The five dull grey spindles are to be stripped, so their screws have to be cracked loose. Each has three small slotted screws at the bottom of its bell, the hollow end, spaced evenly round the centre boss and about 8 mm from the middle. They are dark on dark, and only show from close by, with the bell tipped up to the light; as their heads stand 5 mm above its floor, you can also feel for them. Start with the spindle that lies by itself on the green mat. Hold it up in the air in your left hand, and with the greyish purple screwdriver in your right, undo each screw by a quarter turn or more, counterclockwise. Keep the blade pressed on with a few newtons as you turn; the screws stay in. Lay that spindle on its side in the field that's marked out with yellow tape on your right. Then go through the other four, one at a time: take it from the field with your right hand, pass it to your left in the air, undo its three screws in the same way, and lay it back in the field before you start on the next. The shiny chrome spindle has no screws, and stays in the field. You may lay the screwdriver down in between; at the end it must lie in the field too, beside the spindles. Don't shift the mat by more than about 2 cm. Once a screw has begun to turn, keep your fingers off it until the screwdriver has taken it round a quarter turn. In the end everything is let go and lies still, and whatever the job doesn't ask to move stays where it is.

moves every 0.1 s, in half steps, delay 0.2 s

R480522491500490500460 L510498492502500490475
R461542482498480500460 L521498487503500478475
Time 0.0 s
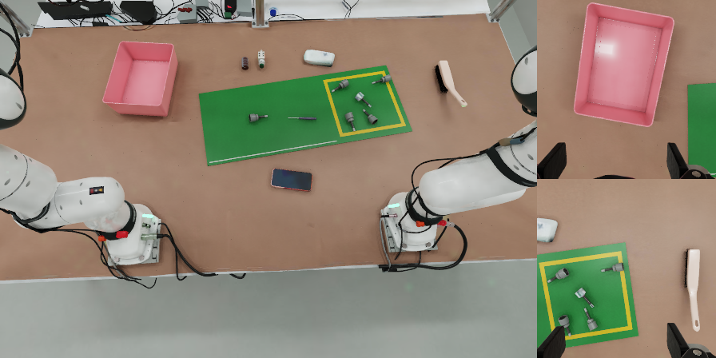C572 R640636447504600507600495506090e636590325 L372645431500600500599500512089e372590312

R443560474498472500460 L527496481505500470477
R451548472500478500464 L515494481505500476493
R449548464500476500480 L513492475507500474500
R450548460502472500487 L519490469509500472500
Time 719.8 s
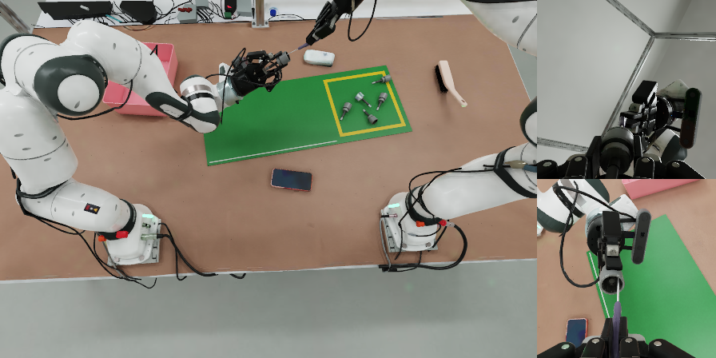C572 R532652403447583485514526595010e629587310 L516663400584449518446427543032e396607338

R502488500
R504490500
R504490500
R502492500
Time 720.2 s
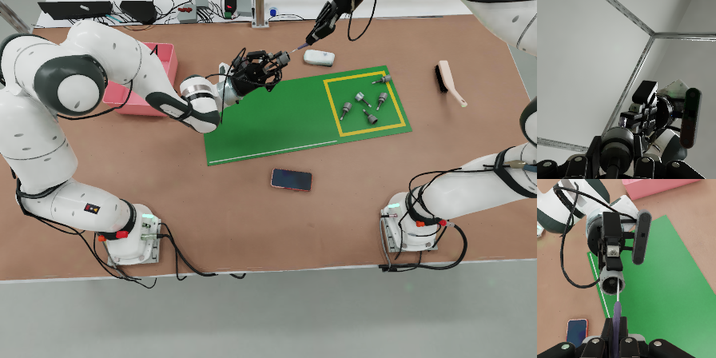C572 R532651403446583485514527595010e629587310 L516662400584449518446427543032e396607338

R502496500
hold
R502504500
R502504502
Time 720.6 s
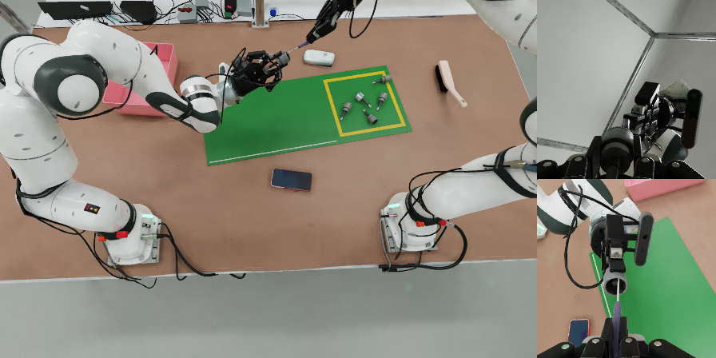C572 R532650403446582484513527595010e629587310 L516662400584449518446427543032e396607338

R502504502
hold
hold
hold
hold
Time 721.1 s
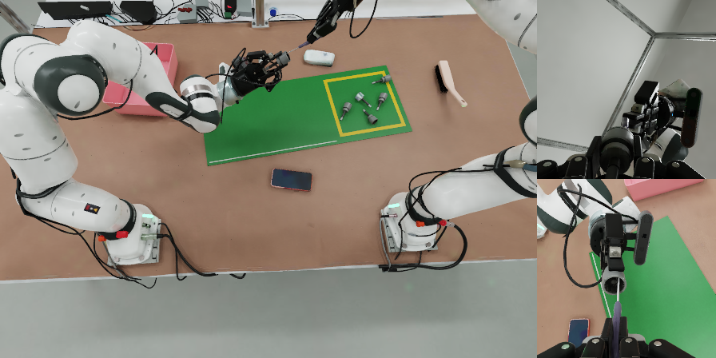C572 R533650403446583484513527595010e629587311 L516663400584449518447427543032e396607338

hold
R498500500
R496498502
R496500502
R496500502
R496502502
R496504502
R496504502
R496504502
R494504504
R494504504
R496502504
R496500504
R498500504
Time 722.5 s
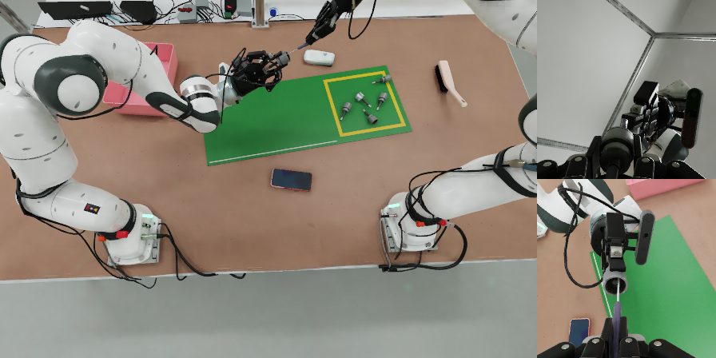C572 R532651403446583483513528595010e629587311 L516663400584449518447427543032e396607338

R498500504
R498500504
R498500504
hold
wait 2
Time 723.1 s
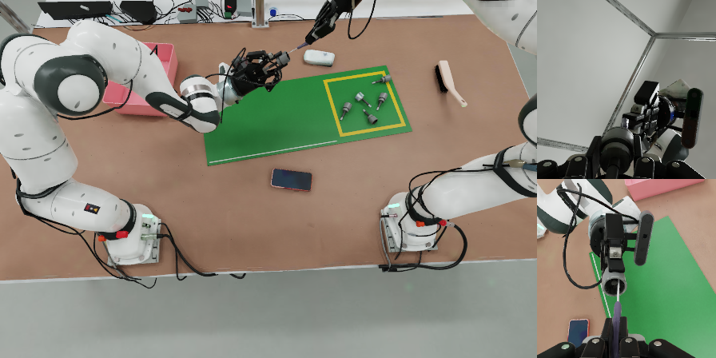C572 R532651403446583484513527595010e629587311 L515663400584449518447427543032e396608338

hold
R504498502
R510494502
R514490501
R516486501
R516486499
R516484499
R514486497
R512486497
R510488496
R508490496
R508490496
R506492496
R506492496
R506494496
R506494496
R504496496
R504496496
R504496496
R504496496
R504496496
R504496496
R504496496
R504496496
R504496496
R504496496
R504496496
R504496496
R504498496
R504500498
R504502498
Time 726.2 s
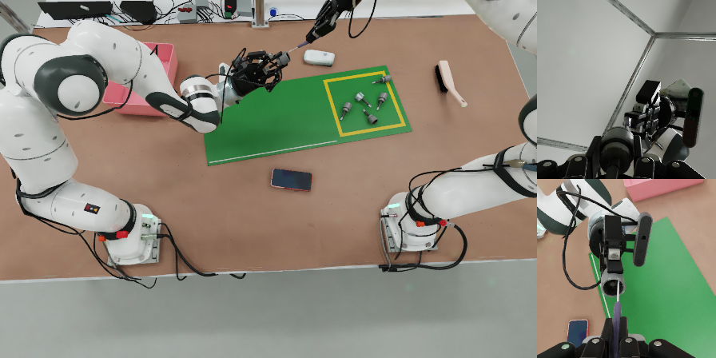C572 R532650404446582484513527595010e629587311 L516663400584449518447427543032e396608338

R502504498
R502504498
hold
hold
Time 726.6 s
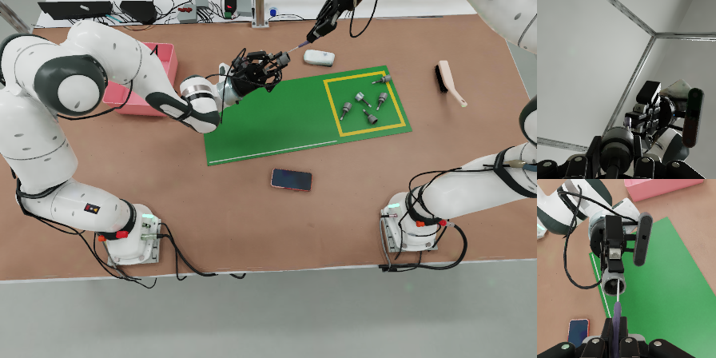C572 R533650403446582484513527595010e629587311 L516663400584449518447427543032e396607338

hold
R500504500
R498504500
R498506500
R496506500
R496508500
R496508500
R494508500
R494508500
R492508500
R492508502
R492506502
R492506502
R492506502
R492506502
R492504502
R492504502
R494502504
R496502504
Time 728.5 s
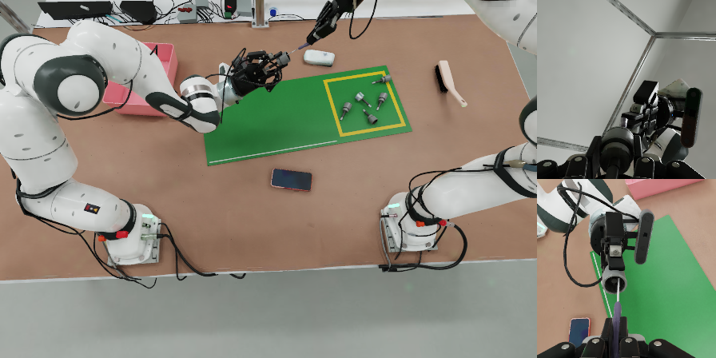C572 R532651403446583484513527595010e629587311 L516663400584449518447427543032e396607338

R496502504
hold
hold
hold
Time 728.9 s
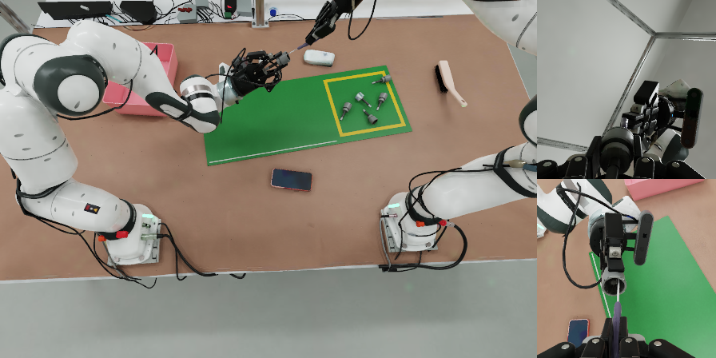C572 R532651403446583484513527595010e629587311 L515663400584449518447427543032e396607338

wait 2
R496500500
R496502500
R494502500
R494502500
R492502500
R492502500
R492504500
R492504500
R492502500
R492502500
R492504500
R492502500
R492502500
R492502500
R492502500
R504496500
R514490503
R520486505
R526482505
R524480503
R520478499 L500502504
R516480499 L500504504
R514484497 L500506504
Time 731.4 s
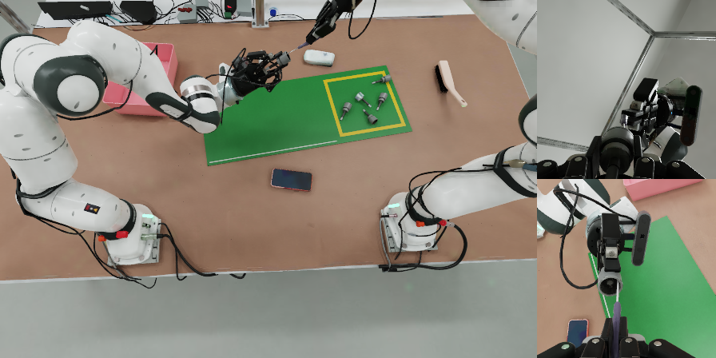C572 R532651404446583484514527595010e629587311 L516662399584448518446427543032e396607338

R510486496500498502491 L500506504
R508488494 L500506504
R506490496 L500506504
R506492496 L500506504
R506492496 L500506504
R504494496 L500506504
R504494496 L500506504
R504494496 L500506504
R504494496 L500504504
R504494496 L500504504
R504494496 L500504504
R504494496 L500504504
R504494496 L500504502
R504494496 L500504502
R504494494 L500504502
R504494494 L500504502
R504494494 L500504502
R504496494 L500506500
R504496494 L500506500
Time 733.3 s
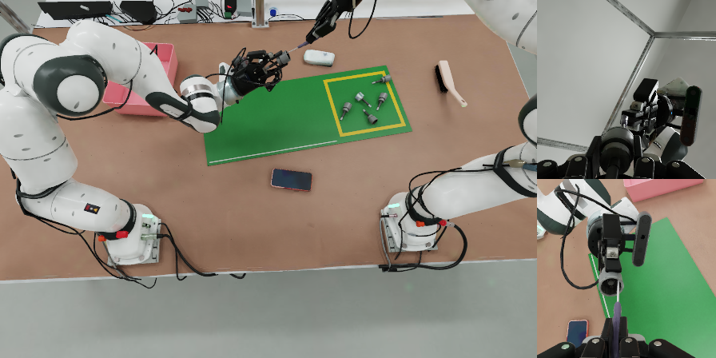C572 R532651404445582484513527595010e629587311 L516662400584449518446427543032e396607338

R504496494 L500506500
R506500500 L500498496
R506504504 L504492492
R504508504 L504490492
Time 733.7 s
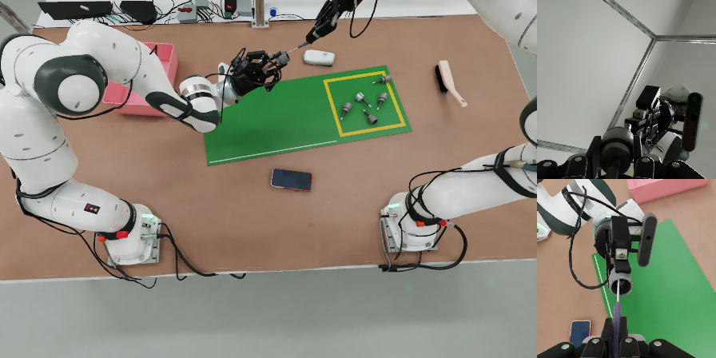C572 R532649403445582483512528595010e629587311 L515664401585450519447427543032e396607338

R504510504 L504492492
R502508502 L502492492
R500508502 L500494494
R500506504 L500496496
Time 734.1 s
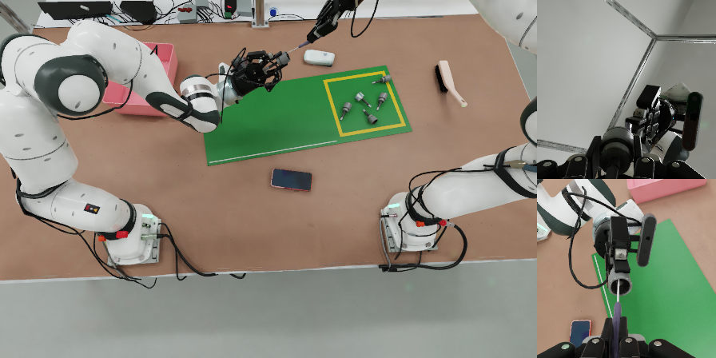C572 R533649403445582483512528595010e629587310 L516663401584450518447427543032e396608338

R500504504
R500502504
R500502504
R500502504
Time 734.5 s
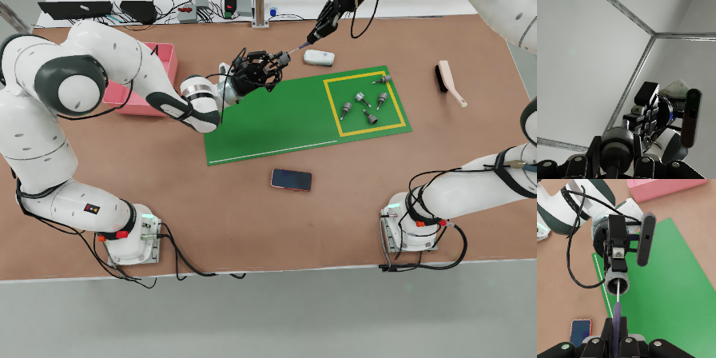C572 R533650403445582483512528595010e629587310 L516663400584449518447427543032e396608338

R500502504
R500502504
hold
hold
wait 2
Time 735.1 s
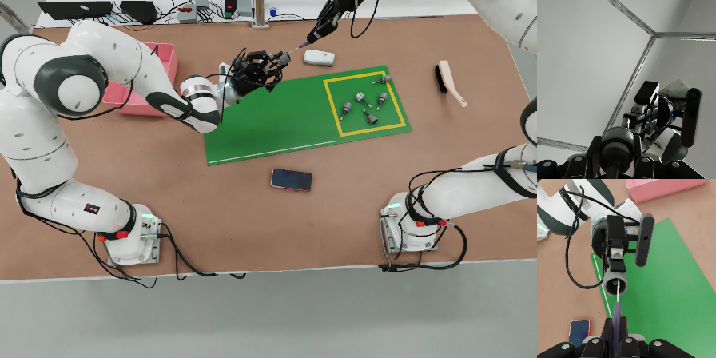C572 R533650403445582484513527595010e629587310 L516663400584449518447427543032e396608338

hold
R496500502
R496500502
R496500502
R496502502
R496502502
R496502502
R496502502
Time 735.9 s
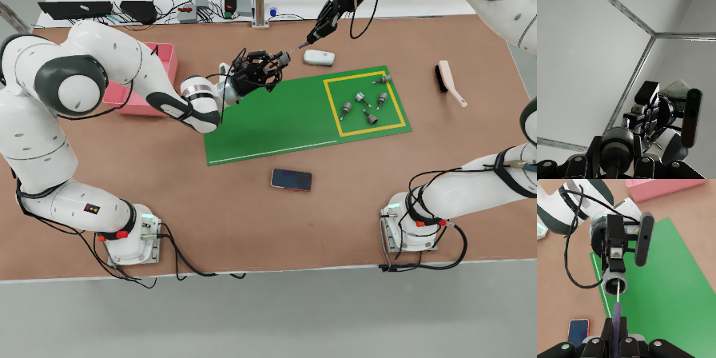C572 R533650403445582484512527595010e629587311 L516663400584449518447427543032e396608338

R496502502
R496500500
R496500500
hold
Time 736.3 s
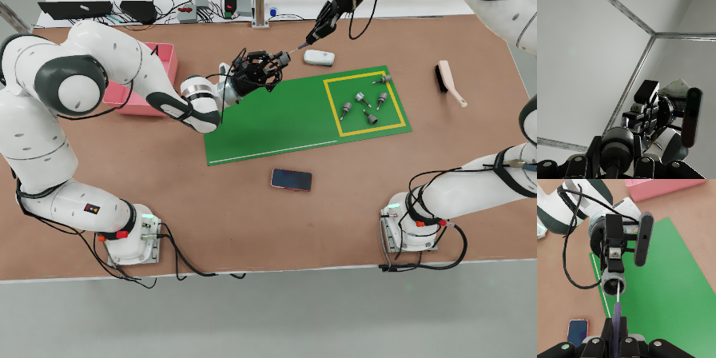C572 R532651403445582484512527595010e629587311 L516663400584449518447427543032e396608338

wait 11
R496500498
R494500498
R494502498
R492502498
R492502498
R492502498
R492502498
R492502498
R492502498
R494502498
hold
hold
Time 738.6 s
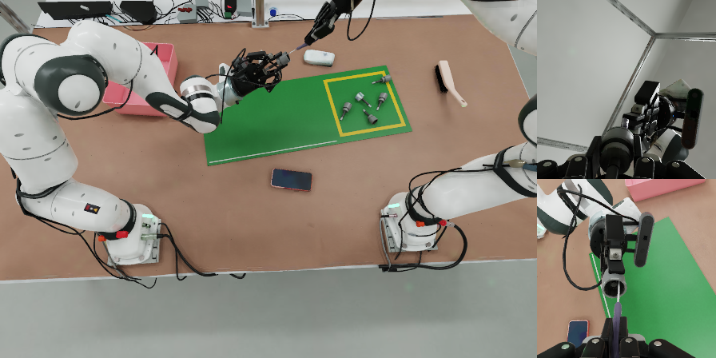C572 R531651403446582484513527595010e629587311 L515663400584449518447427543032e396608338

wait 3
R498500500506496502491 L500496500490506498490
R498502500512492504491 L500496500480512497490
R498502500518490505491 L500494500468520495490
R500504498522486505491 L502494498462524494490
R502504492524486505491 L504496494462526494490
R504506488526484505491 L506496490462526494490
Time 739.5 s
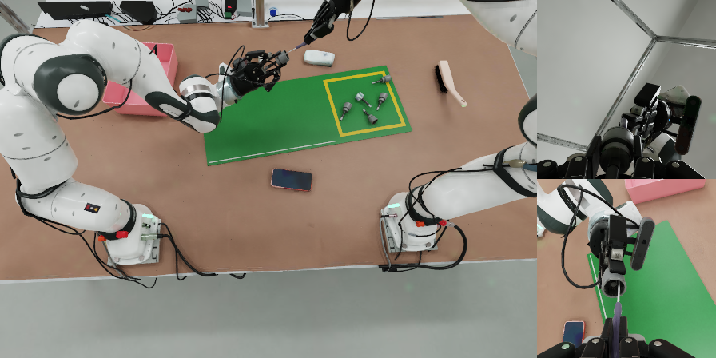C572 R530651404445582486510524597010e629587311 L515663401584449519447433552032e395608339

R509506484526484505491 L511498486462528494490
R511506482528484505491 L511498484460528496490
R511506482526484505491 L513496485460530496490
R511506482526484505491 L513496487460530496490
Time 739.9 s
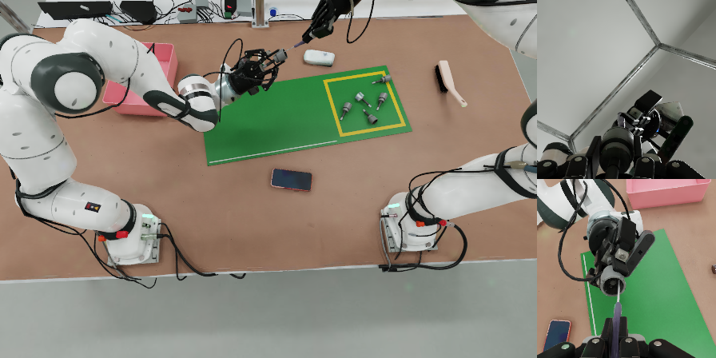C572 R530651405444582490503514599010e629587309 L513662402583448519451446569032e394608339

R511506482526486505491 L511496486462530496490
R511506482526486505491 L511496486462528496490
R511506482526486505491 L511496486462528496490
R511504482526484505491 L513494487460530496490
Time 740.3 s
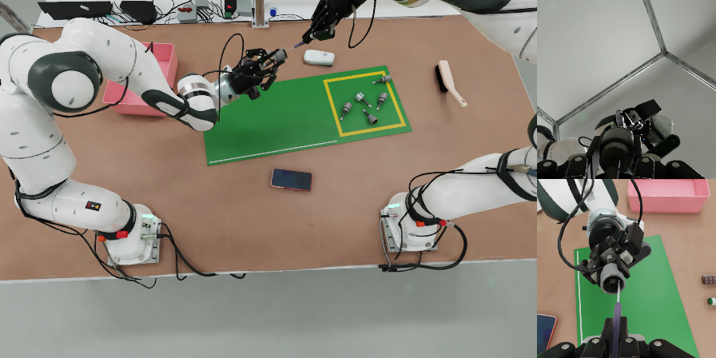C572 R530652405443582496495501600010e631586306 L513662402584449518460465585032e393607339

R511504482526484505491 L513494487460530494490
R511506484524484505491 L510494488460530494490
R511506484524486507491 L512494489462530494490
R513506485524486507491 L512496489462530496490
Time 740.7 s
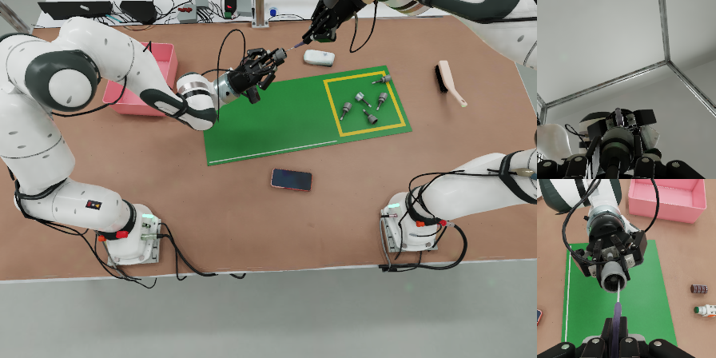C572 R530652405442581501489491599010e632586303 L513662402584449518469481593032e392607340

R513506485524486507491 L512496489462528494490
R513506485524486507491 L512494491462528494490
R513506485524486507491 L512494491460530494490
R513506485524486507491 L512496491460530494490
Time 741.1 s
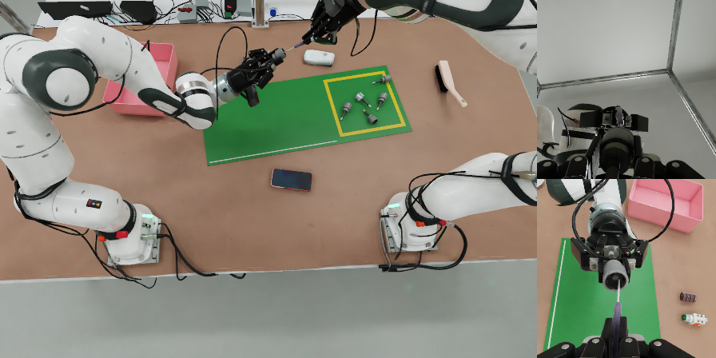C572 R530652405440580506482479596010e633586301 L513661402584449518481503598032e391607340

R515508485524486507491 L514496491460530494490
R515508487524484507491 L514496491462530494490
R515506485518488507491 L516496491472522497490
R515506487512492504491 L516496491484516497490
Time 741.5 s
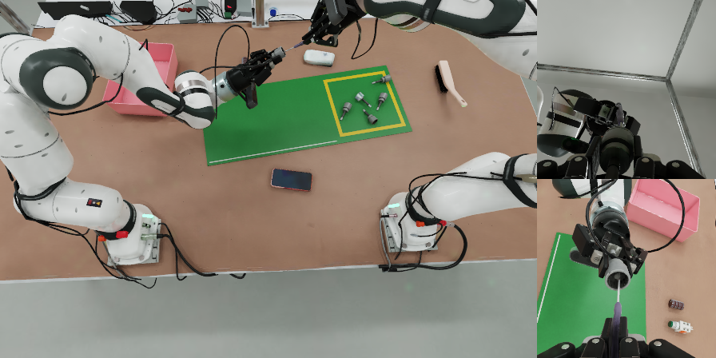C572 R530652405438578510477470593010e634586299 L512661402585450517492520598032e390607340

R515504487506496504491 L516496491492510500490
R515504487504498504491 L516496491494508500490
R513504487 L516496493496508500490
R513504487 L516496493496508500490
